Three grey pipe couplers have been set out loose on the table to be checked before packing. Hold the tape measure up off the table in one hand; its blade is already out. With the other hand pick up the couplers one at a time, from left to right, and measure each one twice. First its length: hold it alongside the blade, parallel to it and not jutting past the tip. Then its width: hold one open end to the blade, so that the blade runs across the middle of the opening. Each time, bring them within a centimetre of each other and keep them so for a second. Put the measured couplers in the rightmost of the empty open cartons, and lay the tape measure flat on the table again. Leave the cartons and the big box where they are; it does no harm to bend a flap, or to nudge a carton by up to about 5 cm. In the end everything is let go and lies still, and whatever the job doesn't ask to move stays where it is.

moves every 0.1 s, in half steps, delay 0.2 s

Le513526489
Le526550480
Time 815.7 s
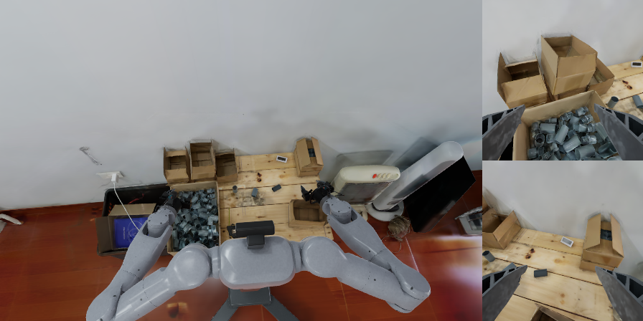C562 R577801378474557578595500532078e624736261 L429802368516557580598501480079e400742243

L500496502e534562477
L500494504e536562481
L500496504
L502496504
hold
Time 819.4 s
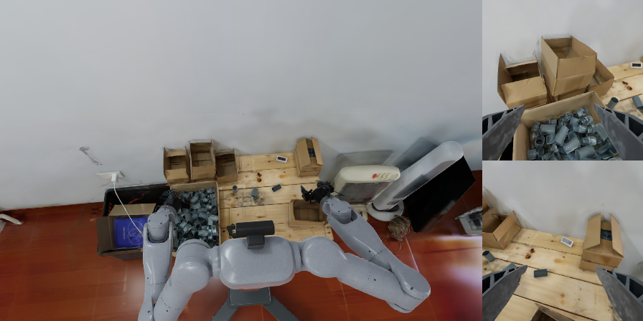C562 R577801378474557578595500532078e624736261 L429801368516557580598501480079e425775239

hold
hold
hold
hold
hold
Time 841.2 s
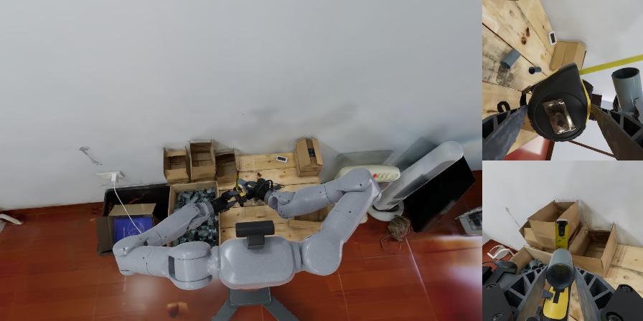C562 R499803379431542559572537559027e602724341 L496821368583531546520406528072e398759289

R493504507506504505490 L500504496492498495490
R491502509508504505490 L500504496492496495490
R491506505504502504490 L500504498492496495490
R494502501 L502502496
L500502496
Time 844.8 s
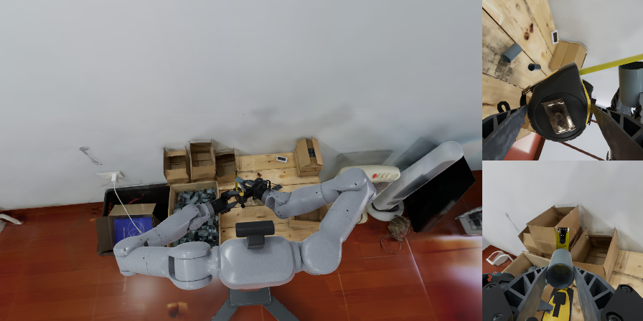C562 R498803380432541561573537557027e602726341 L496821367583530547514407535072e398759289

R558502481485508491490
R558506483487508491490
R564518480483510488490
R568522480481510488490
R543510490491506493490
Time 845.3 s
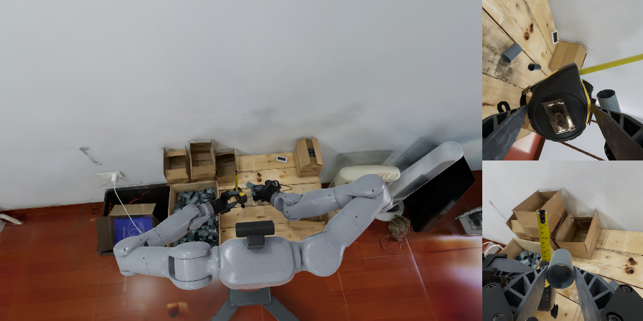C562 R513806374441557557580537546027e611721331 L496821367583530547514407535072e398759289

R543510490491508493490e530504459
R556520479483508488490e537504447
R568520480481510488490
R543510490491508493490
R543510490491508493490
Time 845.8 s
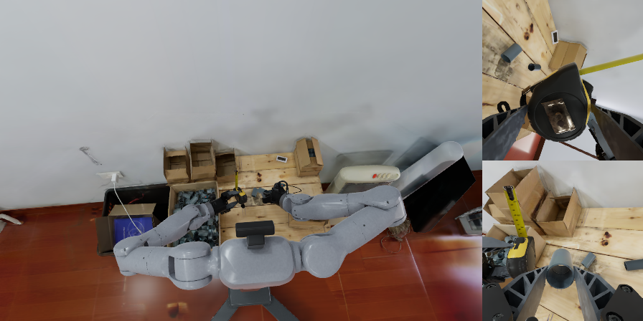C562 R527812369450571550586534537027e619720320 L496821367583530547514407535072e398759289

R556520479485508491490
R566520480483510488490
R541510490491508493490
R539508492490508495490
R554520479483508490490
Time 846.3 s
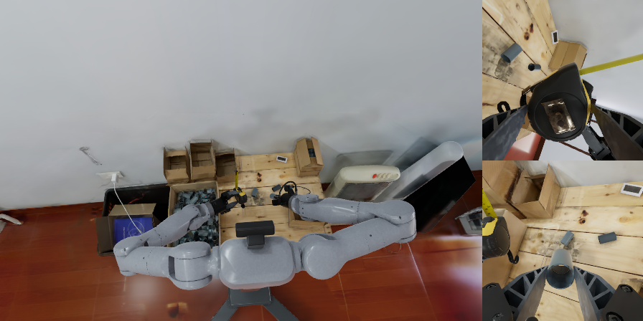C562 R539816366460579545591530528027e625722308 L496821367583530547514407535072e398759289

R566522482483510488490
R541510492491508493490
R541510492490508495490
R556520481485508491490
R568524484485512489490
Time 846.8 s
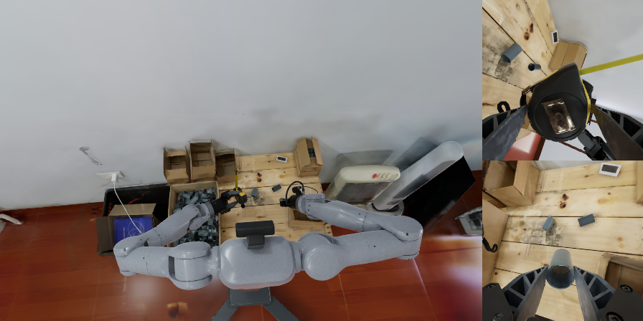C562 R552820361469588535595525520027e628728296 L496821367583530547514407535072e398759289

R539512492491508493490
R539512490491508493490
R556520481485508489490
R566526478481510488490
R541516486489506493490
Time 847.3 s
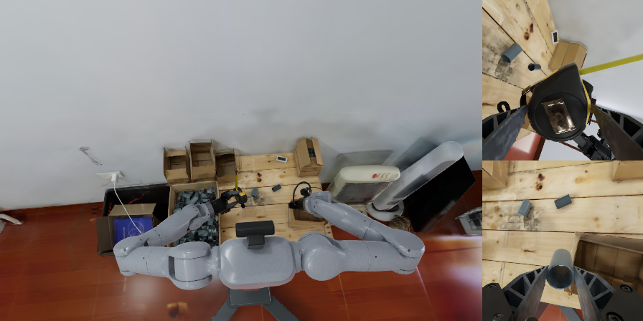C562 R566825357480595525598518510027e629734288 L496821367583530547514407535072e398759289

R543516486489508493490
R556524477483508488490
R566528478481508486490
R541516486489506493490
R525534492489506491490
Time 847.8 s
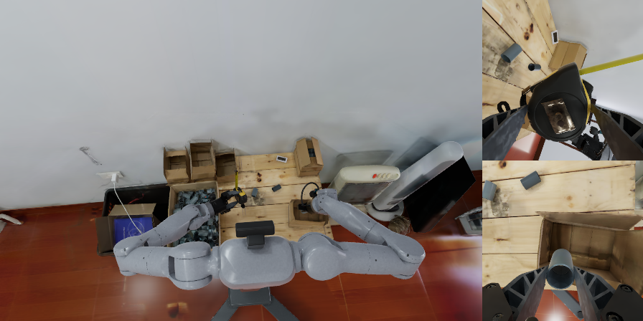C562 R579830352490599513599510502027e628733289 L496822367583530547514407535072e398759289

R521560488481508486490e488418631
R529558489480502482490
R519562490485498487490
R507572491493498493490
R505578488494496495490
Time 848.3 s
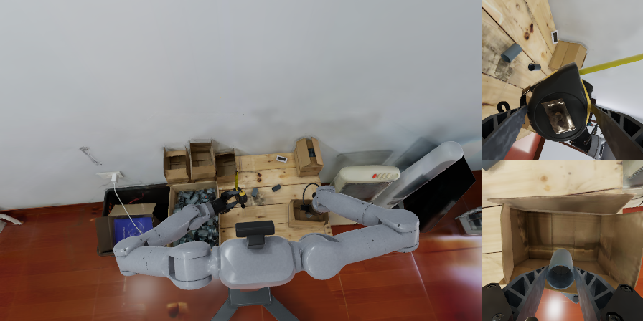C562 R584842352498600502600502494027e625724308 L496822367583530547514407535072e398759289

R503576484494498495490
R503572486
R501556488
R503542490
R501522492498498500514
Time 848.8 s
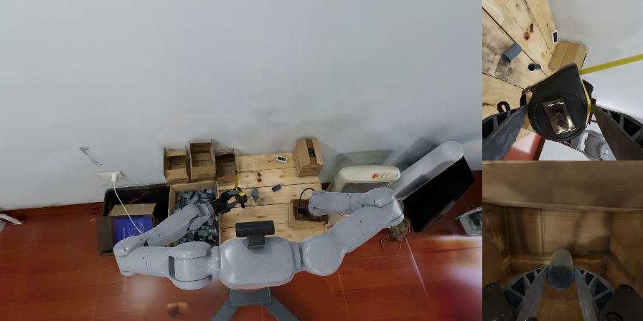C562 R585858351500600500600500495027e618726324 L496822367583530547514407535072e398759289

R501508492498498500513
R500502496500500500509
hold
R500502496
R500502496
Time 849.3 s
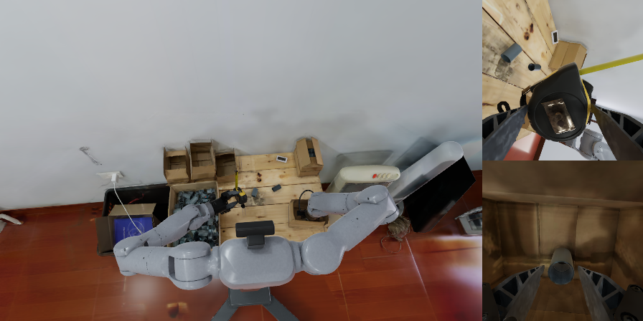C562 R585861351500600500600500495039e616728326 L496822367583530547514407535072e398759289

R500486496
R500472498
R500436502
R500408504
R495390512502506502500
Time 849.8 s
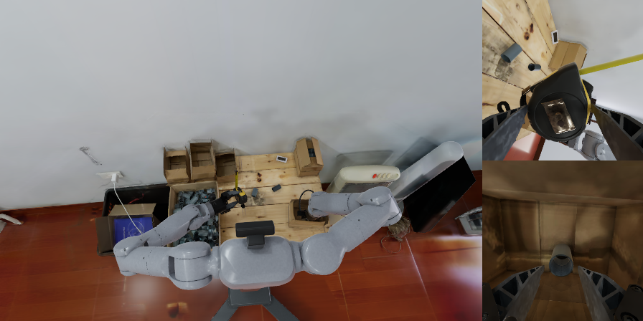C562 R585855349501600498600499496039e619726321 L496822367583530547514407535072e398759289

R491382515504508502500
R463426531506510503500e511492469
R436472544506510505500
R436494538500504500500
R464500521
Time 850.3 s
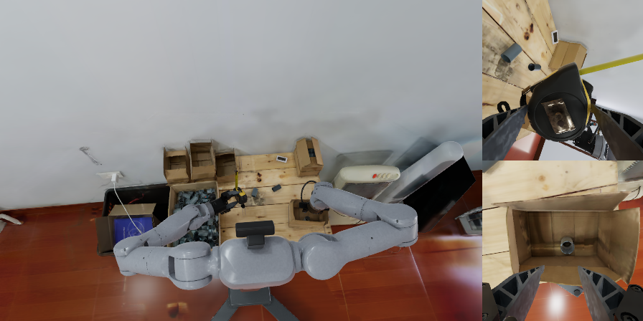C562 R579835354500600500599500488039e624721311 L496822367583530547514407535072e398759289

R464506521500500498500
R449510529500504500500
R436510536500502500500
R458508522
R458508522498502498514
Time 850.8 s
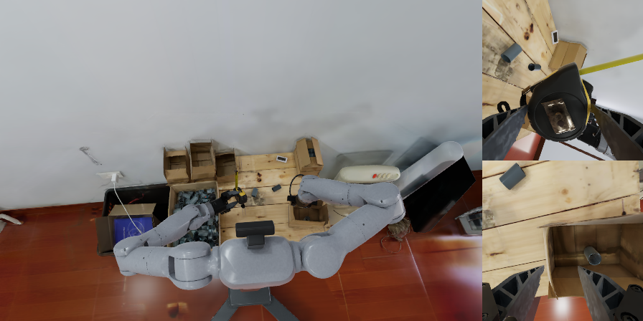C562 R566836361499600500599501484039e614718327 L496822367583530547514407535072e398759289

R447510531498506498514
R438510538500504498507
R458508522e473522528
R458508524500502500500e476528524
R447512529
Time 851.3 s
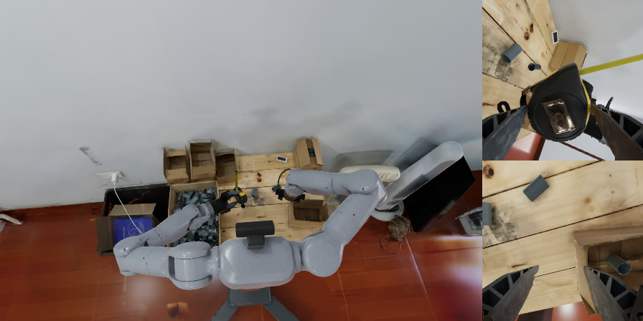C562 R554837369501600500598499481051e604720339 L496822367583530547514407535072e398759289

R437512534500504500500
R456508522
R456508524500504498500e476538516
R447510531500506498500e472550518
R433514532500506502500
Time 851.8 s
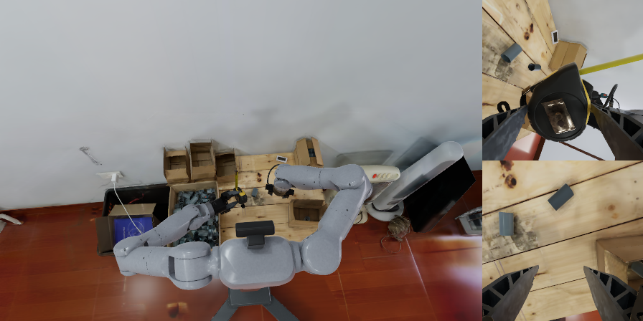C562 R542839376501600500597499477051e595725346 L496822367583530547514407535072e398759289

R454512518
R456514522500504500500
R449522529498506500500e461554510
R437524532500506500500e455566510
R455522514
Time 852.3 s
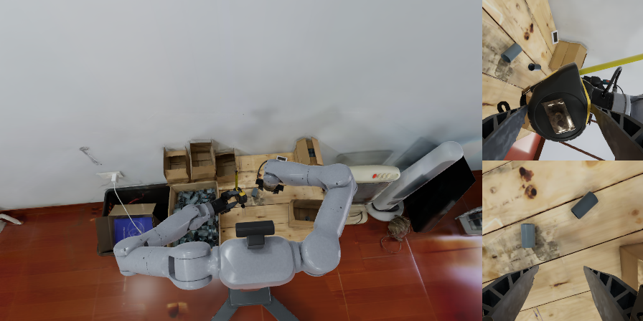C562 R529842384501600500596499472051e586734350 L496822367583530547514407535072e398759289

R465528509498502502500
R472532516498504500500
R471530513e472554495
R473524510500502500500e481554490
R478524500
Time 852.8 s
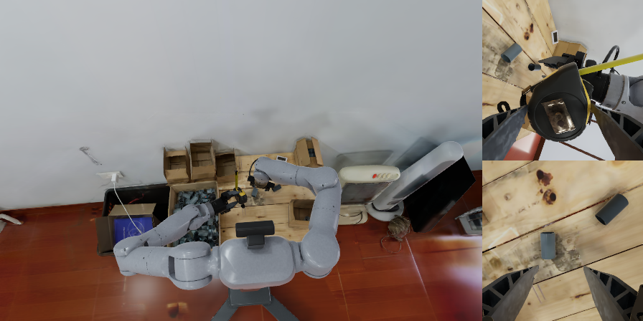C562 R520848390501600501595499469051e578744351 L496822367583530547514407535072e398759289

R484520501498502500500
R490510503
R492508501e499528490
R494510501e499532488
R492514495498504502500
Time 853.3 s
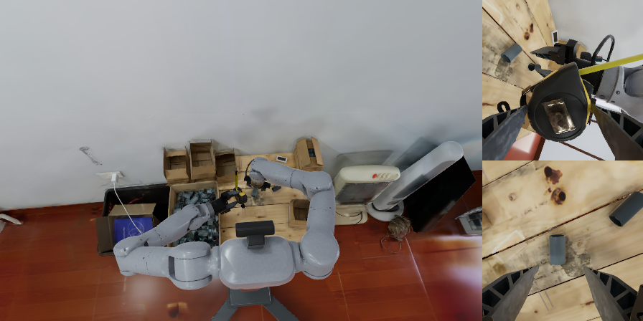C562 R517851391501600500595499468051e574751350 L496822367583530547514407535072e398759289

R496512500
R494510501
R494510501
R494508499e497518494
R498504500e499516494
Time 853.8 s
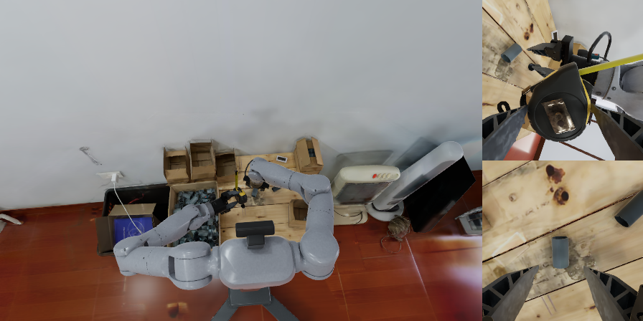C562 R516854391500600500594500466051e573755349 L496822367583530547514407535072e398759289

R496504496
hold
hold
hold
R500508500
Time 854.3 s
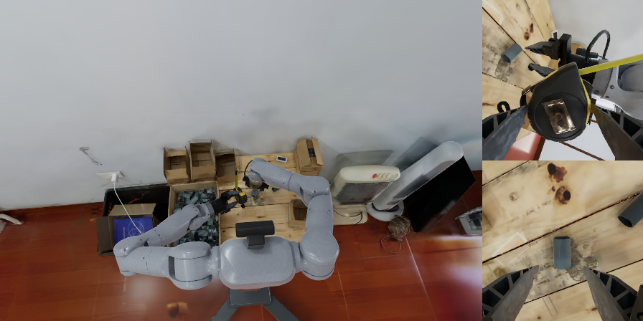C562 R515855391500600500594500466051e572757348 L496822367583530547514407535072e398759289

R500518500
R500534500500496500500
R500546498500492500500
R500548496
R500546496
R500536496
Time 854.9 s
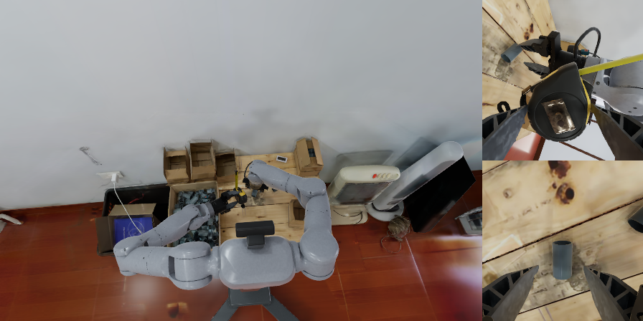C562 R516863392500600500595500469051e569760347 L496822367583530547514407535072e398759289

R498528496
R498514498500500500465
R500506498500500500465
R500502500500500500478
R500500500500500500491
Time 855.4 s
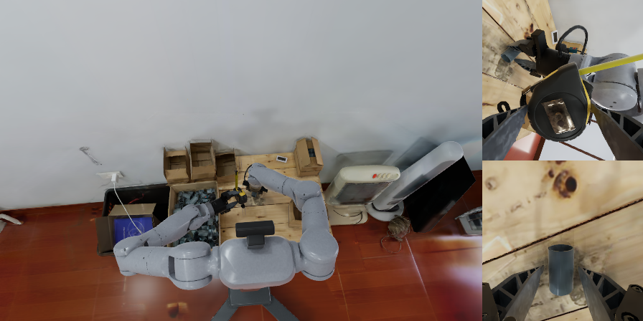C562 R515868391500600500595500469027e566763346 L496822367583530547514407535072e398759289

R500500500500500500491
R500500500500500500491
R500486500
R500474500
R500450502508496505490
R498434502515490509490
R502430498523486512490
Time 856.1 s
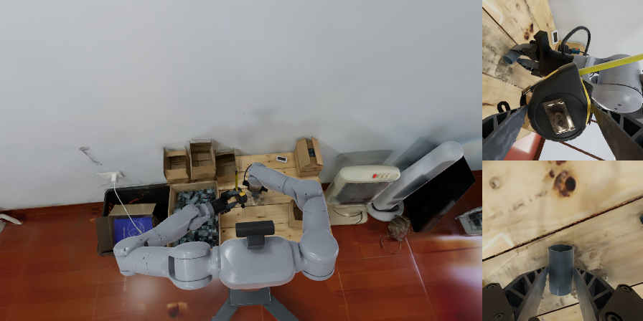C562 R515864390499600501596501471026e570760346 L496822367583530547514407535072e398759289

R502432498529484515490
R505434492529482515490
R505434492529482515490
R503434492529482515490
R503434490529484515490
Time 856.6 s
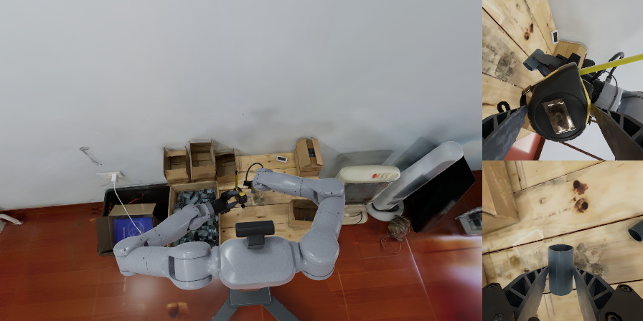C562 R514847390484596525598519488026e589753343 L496822367583530547514407535072e398759289

R503434490529484517490
R503436490529482517490
R501438490529484515490
R495438489527484515490
R489440487527482515490
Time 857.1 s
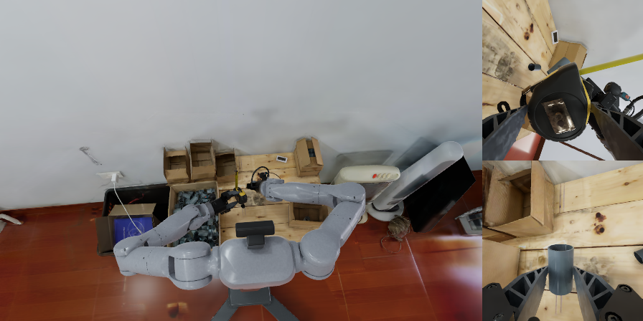C562 R513830388465582546594533512026e603747336 L496822367583530547514407535072e398759289

R487442487529484515490
R481446484529484515490
R476448482527482515490
R470452479527482515490
R468452481529484515490
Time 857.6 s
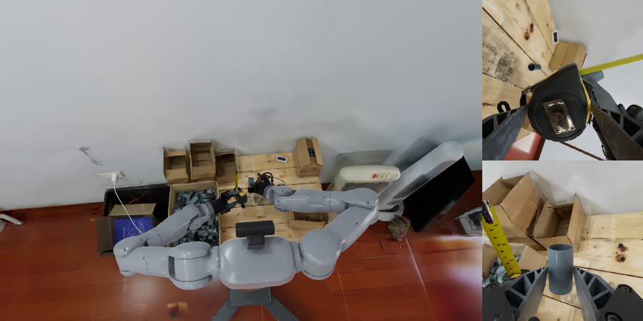C562 R507815385446562558584539537026e611744330 L496822367583530547514407535072e398759289

R467460483525484514490
R467464485525484514490
R472480497517490510490
R478498504506494503490
R477498508
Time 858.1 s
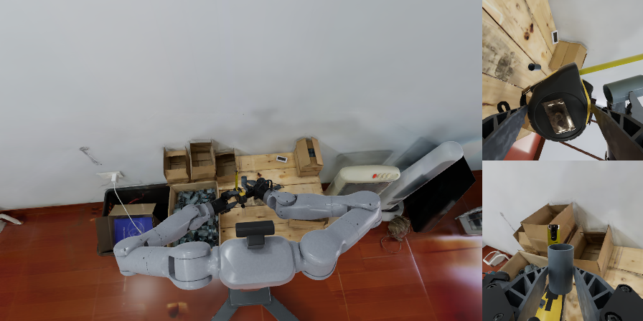C562 R499805382432540561573538556026e612745328 L496822367583530547514407535072e398759289

R483496507504498502490
R487496507
R489502507
R489502509
R491502509
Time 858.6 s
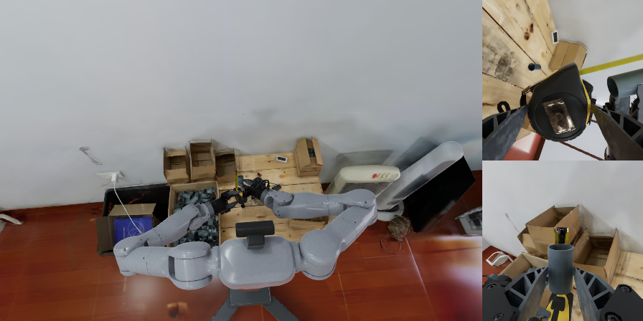C562 R495805383430538561572537559026e609746330 L496822367583530547514407535072e398759289

R491502507
R493502505
R496500504
hold
hold
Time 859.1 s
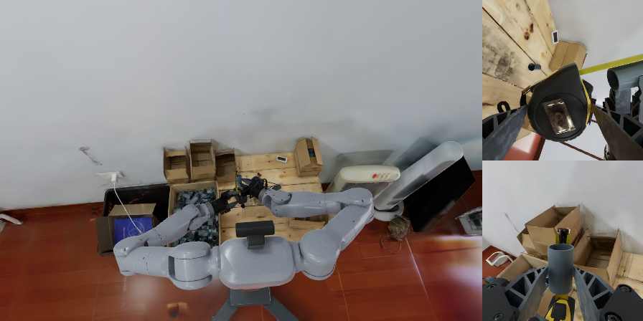C562 R493806384430538561572537559026e608747332 L496822367583530547514407535072e398759289

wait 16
R509496495494498495490 L500500500506504505490
R515492487491494491490 L500500500511506509490
R522482484489492491490 L500498500515508511490
R526482482485492489490 L500498500519508514490
R528482480483492484490 L498496502521510516490
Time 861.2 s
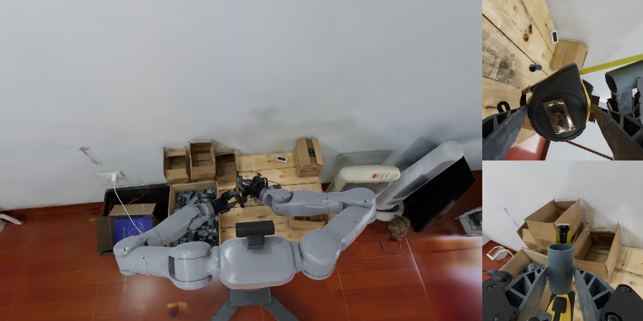C562 R495805382431546555572538558026e610744330 L496822367583532545521406528072e398759289

R528480476483490484490 L500496500522512518490
R526484476481488484490 L500496502524512518490
R526488476481488484490 L500498500524512518490
R515488489491494491490 L498498502515506511490
R513490491491494489490 L498496502513506511490
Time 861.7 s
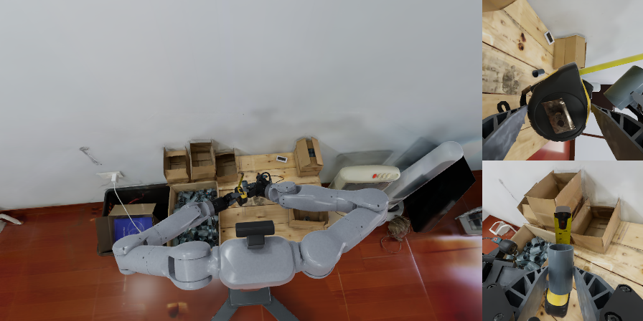C562 R502804374435566538572538558026e615736327 L496822367582536544538408504072e397758290

R514498481483490484490 L498498500519510516490
R509492491489492491490 L498498502515508513490
R509496495491494491490 L498498502513506511490
R509500491489492489490 L498498502515508511490
R507498495491492489490 L500500500515508511490
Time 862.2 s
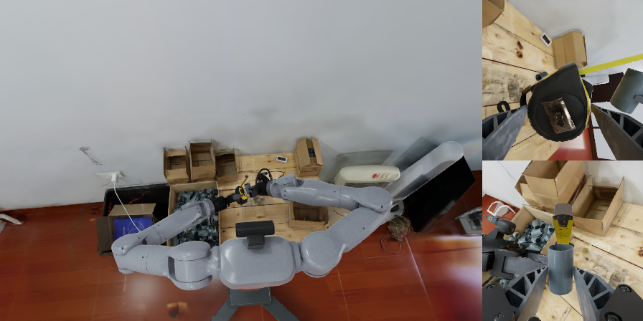C562 R506804370440576525572538558026e615733328 L496822367581539543548413490072e397757291

R502496500495496493490 L500498502509504507490
R502498498493496493490 L498498502509504509490
R505500492487494491490 L498500502515506513490
R504498498493494491490 L498498502511504509490
R502498500495494493490 L500498500509504507490
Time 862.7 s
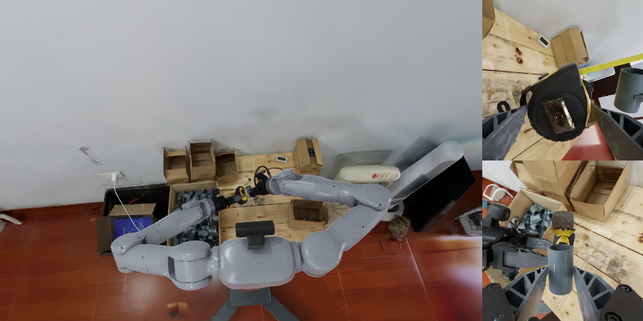C562 R507804368445583513572538558026e613731330 L496822367580542543555420477072e397756291

R502500496491494491490 L498500502511506509490
R502498500494496495490 L498498500508504505490
R498496504
hold
hold
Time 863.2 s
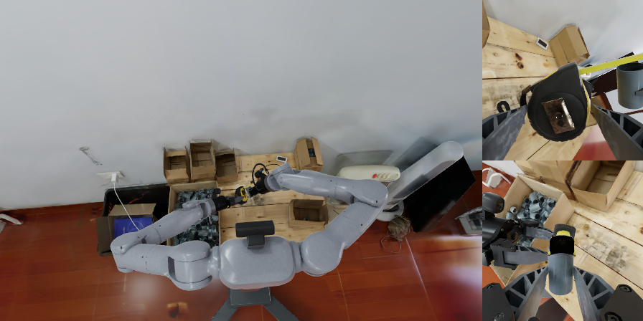C562 R507804368449586507572538559026e611730333 L496822367579543543558424470072e396756291

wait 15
R509504491500504496490
R520508482501506494490
R541518474499510492490
R559526475497514488490
R552522477497512490490
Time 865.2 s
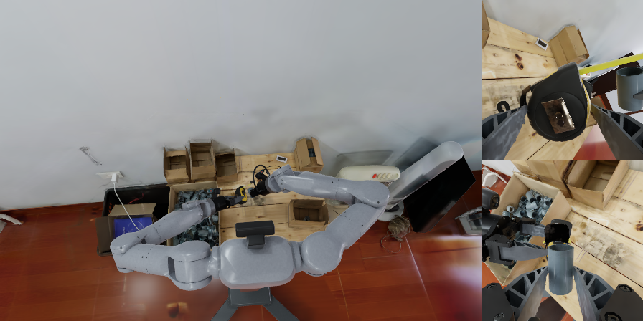C562 R512806366453587510575534556026e613729330 L496822367579543543558424470072e396755291

R554524483497512490490
R563528488497514488490
R569532488495514488490
R543520490497508494490
R545520490497510492490
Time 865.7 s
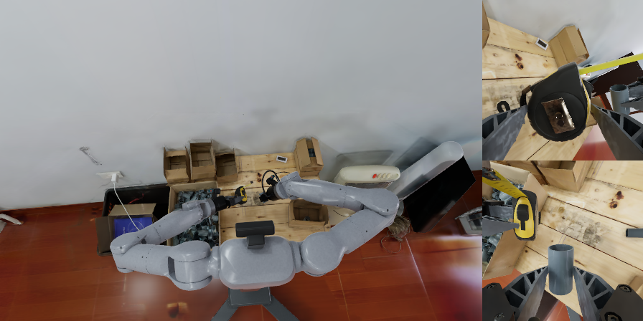C562 R527812362464592513584526547026e618729322 L496822367579543543558424470072e396755291

R557526489497512488490
R568530486497514488490
R543520490499508492490
R543520490497510492490
R557526489497512490490
